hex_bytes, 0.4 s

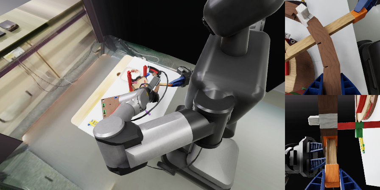R 186 712 505, -94 2 -33, 2 100 -1, 19. L 73 702 435, 40 73 56, 82 -1 -57, 22. Camera 910, 0 86 51, 100 0 0

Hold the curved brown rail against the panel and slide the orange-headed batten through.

8197F5836800800800FFF800800800800800800FFF
